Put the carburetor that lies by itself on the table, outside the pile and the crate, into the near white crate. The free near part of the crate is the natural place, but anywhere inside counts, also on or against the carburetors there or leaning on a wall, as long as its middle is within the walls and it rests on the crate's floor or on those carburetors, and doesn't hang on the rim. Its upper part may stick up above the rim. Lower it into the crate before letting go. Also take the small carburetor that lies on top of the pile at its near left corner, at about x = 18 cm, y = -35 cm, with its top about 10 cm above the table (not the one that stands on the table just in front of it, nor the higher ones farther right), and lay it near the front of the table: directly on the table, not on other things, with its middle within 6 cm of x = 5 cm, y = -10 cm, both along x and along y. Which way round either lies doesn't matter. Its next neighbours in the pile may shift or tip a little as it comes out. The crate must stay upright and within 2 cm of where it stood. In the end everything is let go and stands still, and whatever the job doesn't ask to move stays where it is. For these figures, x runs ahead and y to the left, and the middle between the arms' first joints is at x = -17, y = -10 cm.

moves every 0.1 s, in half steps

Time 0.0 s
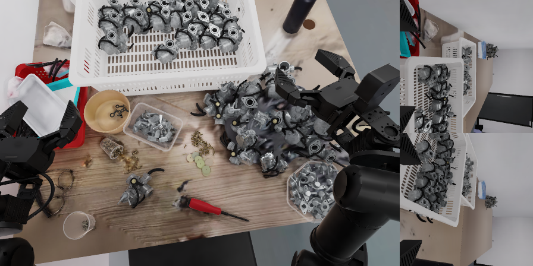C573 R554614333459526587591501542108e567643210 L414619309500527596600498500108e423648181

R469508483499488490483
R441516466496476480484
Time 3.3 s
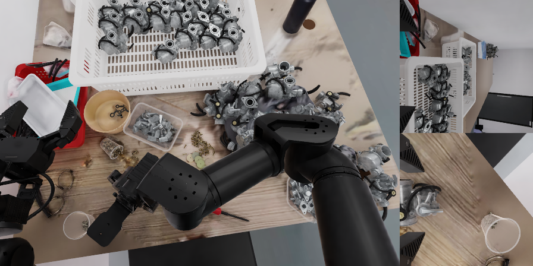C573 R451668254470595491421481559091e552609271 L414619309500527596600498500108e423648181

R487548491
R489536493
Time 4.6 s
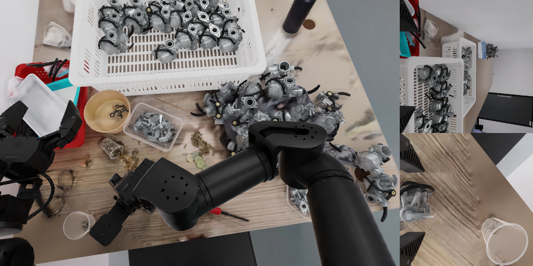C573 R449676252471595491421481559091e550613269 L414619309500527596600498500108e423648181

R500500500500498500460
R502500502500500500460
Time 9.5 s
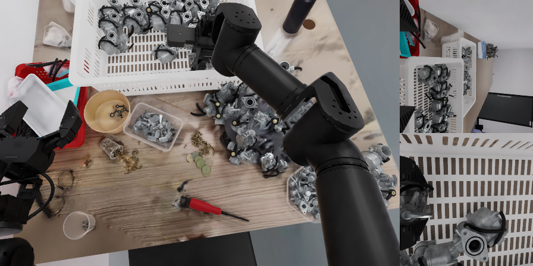C573 R495675365475596515495483598049e551597277 L414619309500527596600498500108e423648181

R496500500
hold
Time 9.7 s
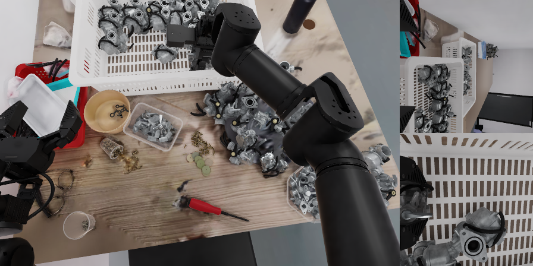C573 R495675365475596515495483598049e551597277 L414619309500527596600498500108e423648181

hold
hold
R498500500500500500519
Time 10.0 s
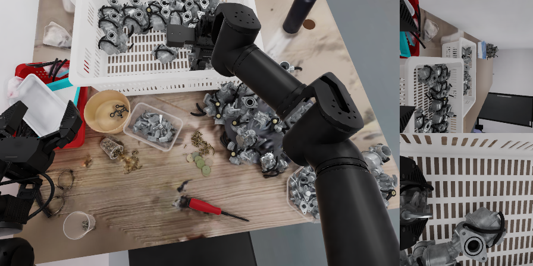C573 R495675365475596515495483598049e551597277 L414619309500527596600498500108e423648181

R498500500500500500519
R500498500500500500517
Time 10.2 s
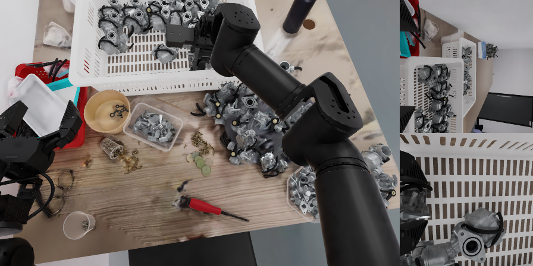C573 R494675364474595515494483598059e551597277 L414619309500527596600498500108e423648181

R502500500500500500508
hold
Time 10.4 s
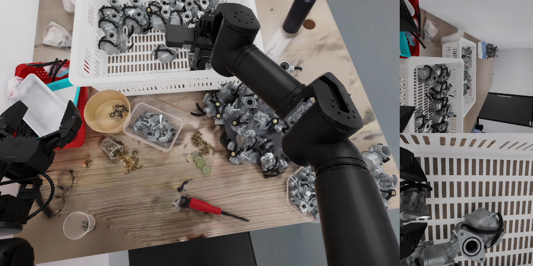C573 R494674364474595515494483598066e551597277 L414619309500527596600498500108e423648181

hold
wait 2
R502474500
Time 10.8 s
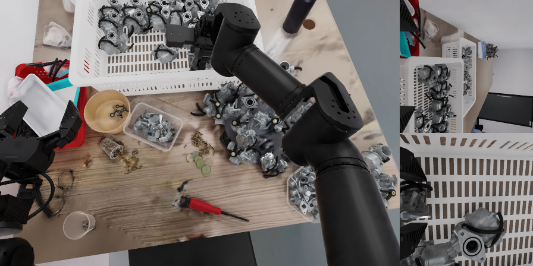C573 R494674365474595515494483598066e551597277 L414619309500527596600498500108e423648181

R502448500
R500408504
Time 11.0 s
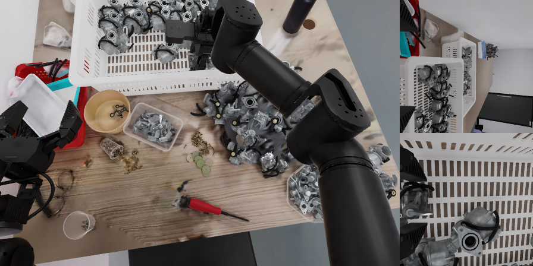C573 R495668364475596514494484598066e553594278 L414619309500527596600498500108e423648181

R498386504
R497370506
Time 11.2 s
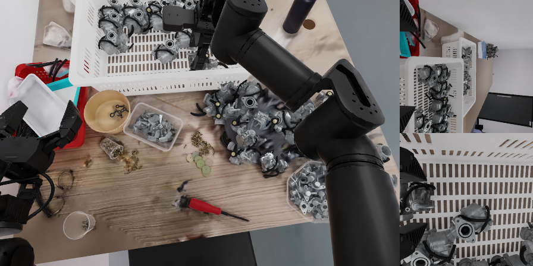C573 R495657364475596514494484599066e555590279 L414619309500527596600498500108e423648181

R498368504
R507370495
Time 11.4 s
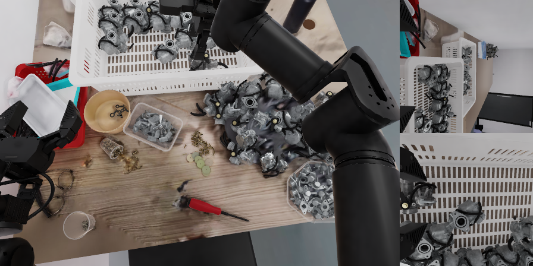C573 R495644363475596514494484599066e557585280 L414619309500527596600498500108e423648181

R514374483
R537416447500486500500
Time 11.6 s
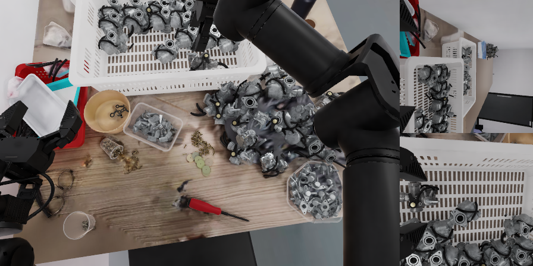C573 R497633360474596514492484598066e562581280 L414619309500527596600498500108e423648181

R554452417498474500500
R572488400494474497500
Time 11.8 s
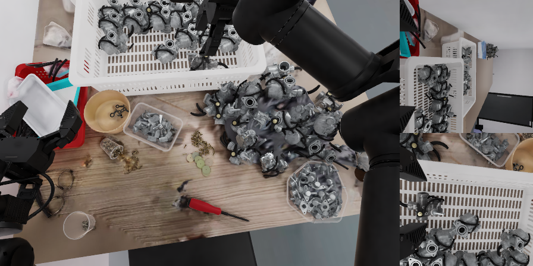C573 R503629351473596510483485597066e573580277 L414619309500527596600498500108e423648181

R568500396494474497500
R566504392494474497500
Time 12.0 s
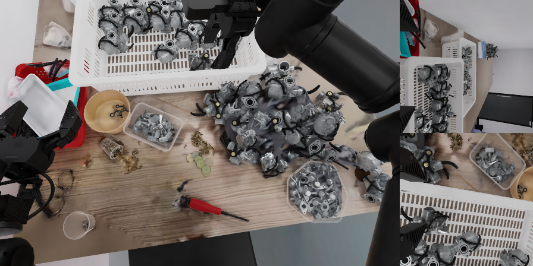C573 R509629340473596506474487596066e583581273 L414619309500527596600498500108e423648181

R568504392496476498500
R568506394496476500500
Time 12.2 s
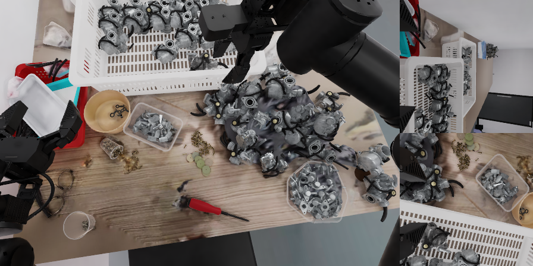C573 R516630330473596502466488593066e593581266 L414619309500527596600498500108e423648181

R570510394494476499500
R570516394494476497500
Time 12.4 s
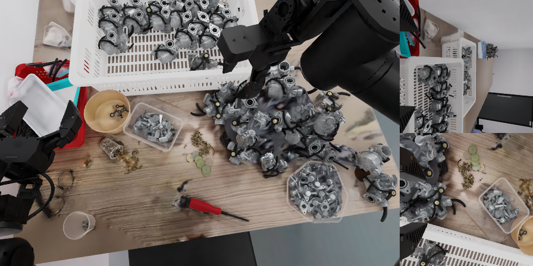C573 R522631319473596498457490590066e601580259 L414619309500527596600498500108e423648181

R568522394494476497500
R563530401494478497500
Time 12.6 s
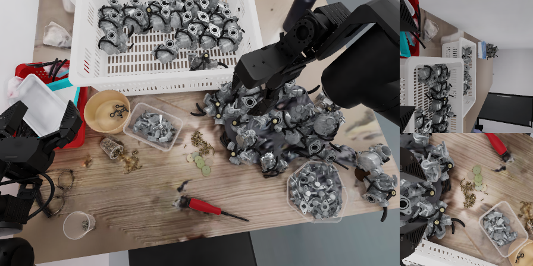C573 R527632311474596494451492587066e607579253 L414619309500527596600498500108e423648181

R561532409496480498500
R549528426496482498500
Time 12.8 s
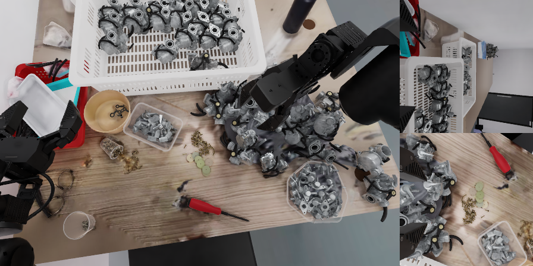C573 R534635300475596491443493582066e613576244 L414619309500527596600498500108e423648181

R540524441496486498500
R521516470496494500500
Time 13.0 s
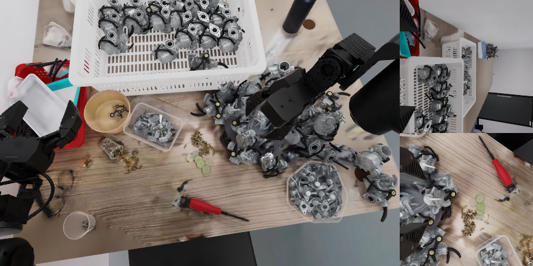C573 R537637295476597489440494580066e615574240 L414619309500527596600498500108e423648181

R509508489
hold
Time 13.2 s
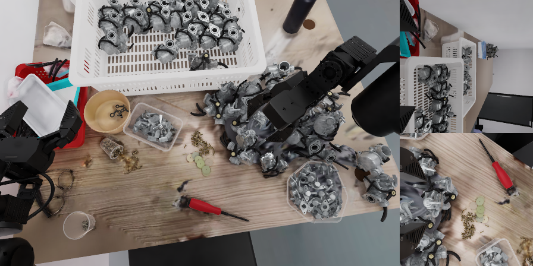C573 R538638295476596488440495580066e616574239 L414619309500527596600498500108e423648181

hold
hold
R500532500500502500517
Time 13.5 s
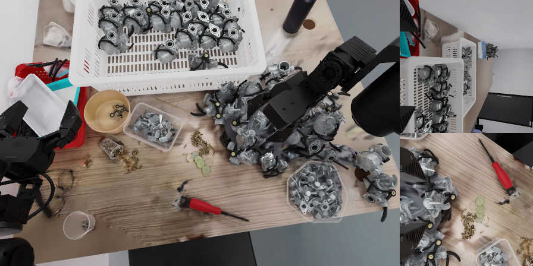C573 R538639295476596489440494580068e616574239 L414619309500527596600498500108e423648181

R500562502500502500517
R495578493498502500514
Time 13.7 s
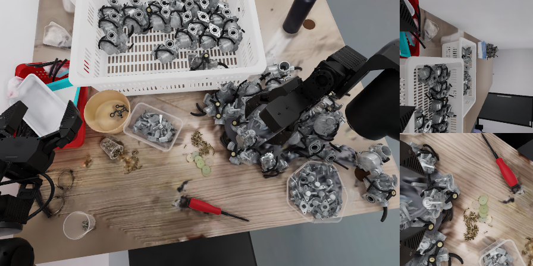C573 R538645295476596489441494580080e616575239 L414619309500527596600498500108e423648181

R487576491498500500506
R485564489
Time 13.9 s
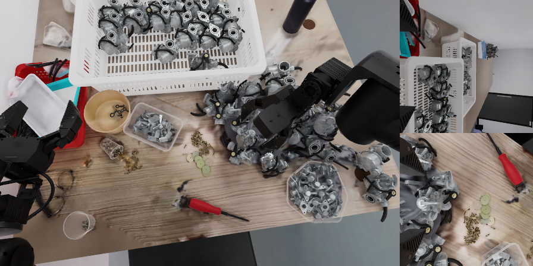C573 R537651295476596489441494581083e615577240 L414619309500527596600498500108e423648181

R487552491
R489538493
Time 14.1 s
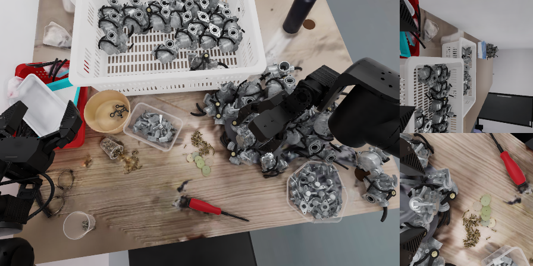C573 R536657294476596489441494580083e615579241 L414619309500527596600498500108e423648181

R491532493
R494518497
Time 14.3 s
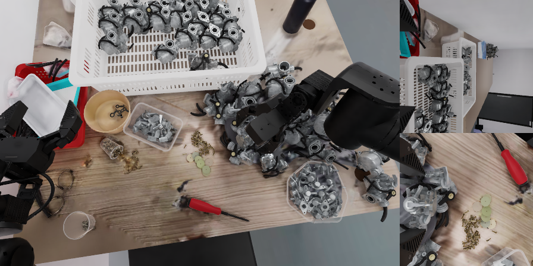C573 R535660293476596489441495580083e614580241 L414619309500527596600498500108e423648181

R498508498
hold
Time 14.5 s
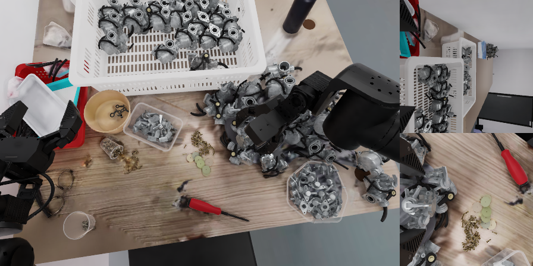C573 R535660293476596488441495580083e614580241 L414619309500527596600498500108e423648181

hold
R498500502500500500460
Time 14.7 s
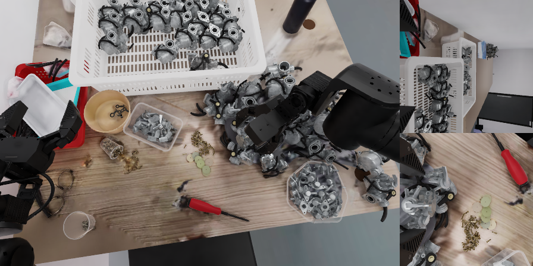C573 R535660293476596488441495580081e614580241 L414619309500527596600498500108e423648181

R498500502500500500460
R500500500500500500460
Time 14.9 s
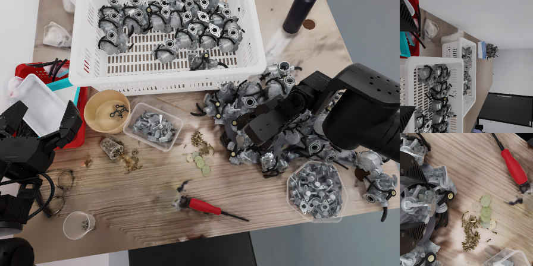C573 R535660293476596488441495580052e614580241 L414619309500527596600498500108e423648181

R500500500500500500460
R500500500500500500460
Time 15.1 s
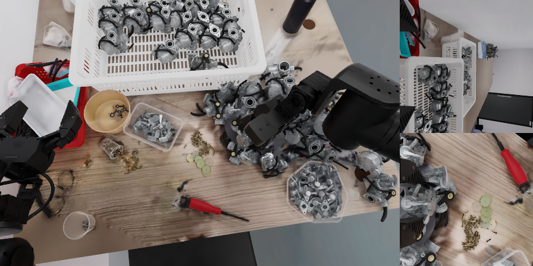C573 R535660294476596488441495580044e614580241 L414619309500527596600498500108e423648181

R500500500500500500460
R500500500500500500460
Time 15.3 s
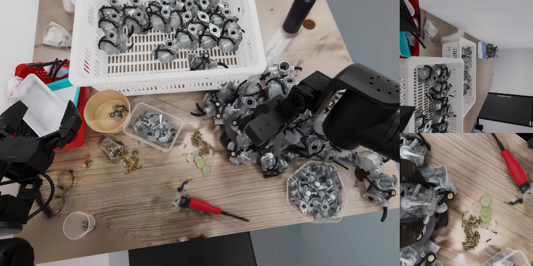C573 R535660294476596488441495580044e614580241 L414619309500527596600498500108e423648181

R500500500500500500460
R500486500
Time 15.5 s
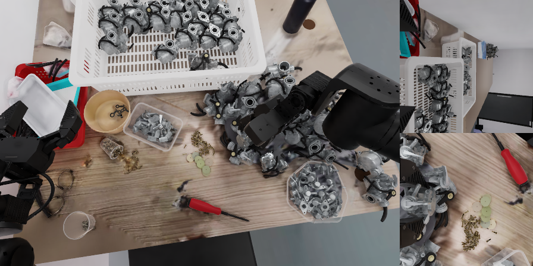C573 R535660293476596488441495580044e614580241 L414619309500527596600498500108e423648181

R500470500
R500442502
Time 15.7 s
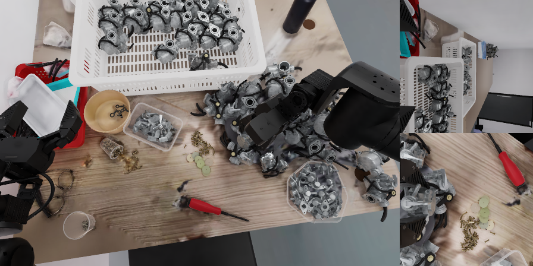C573 R535657293476596487441496580044e614579241 L414619309500527596600498500108e423648181

R499424506
R482404496
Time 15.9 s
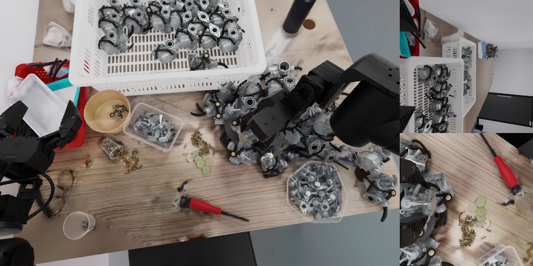C573 R534649292476596487441496581044e615577241 L414619309500527596600498500108e423648181

R467394487504496500490
R431432463504488500490
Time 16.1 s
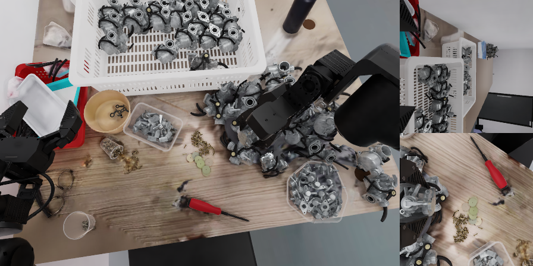C573 R531640290477597487440496580044e614576242 L414619309500527596600498500108e423648181

R405476445504484502490
R390504426500482502490
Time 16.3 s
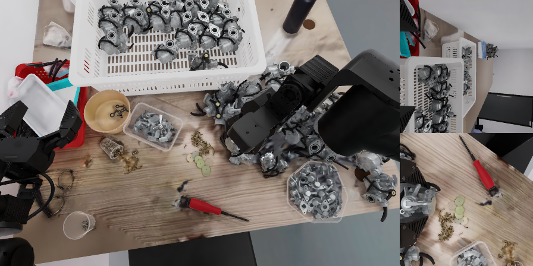C573 R521639284477596486436496577044e611578247 L414619309500527596600498500108e423648181

R394510428502482500490
R390510426502482502490e431554570
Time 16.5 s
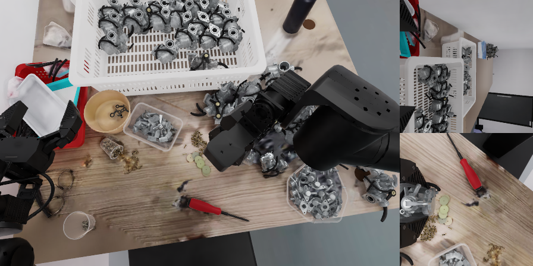C573 R511641277478597486432495573044e605583254 L414619309500527596600498500108e423648181

R391510424500482502490e417556573
R391512422498482502490
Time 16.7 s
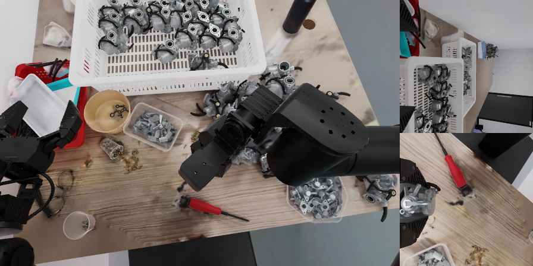C573 R503642272479597485430495571044e599587259 L414619309500527596600498500108e423648181

R393514424500482502490
R396520426500482502490
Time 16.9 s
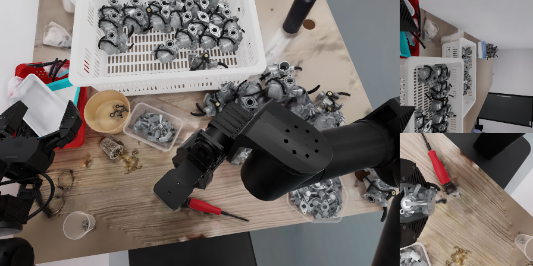C573 R490644263479596484425495566044e586592268 L414619309500527596600498500108e423648181

R398528426500480500490
R412556436500484500490
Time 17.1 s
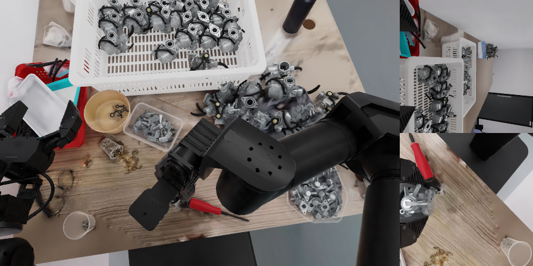C573 R480648256480596483421495561044e575595272 L414619309500527596600498500108e423648181

R423580447500490500490
R456592460
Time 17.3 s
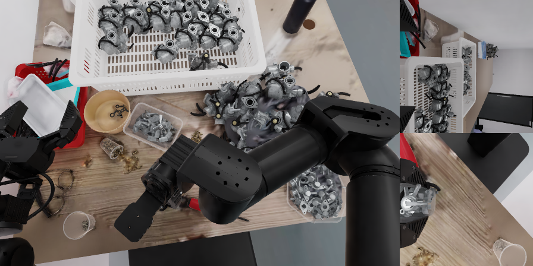C573 R473656252480596482420494559044e568599273 L414619309500527596600498500108e423648181

R473588471
R487572485
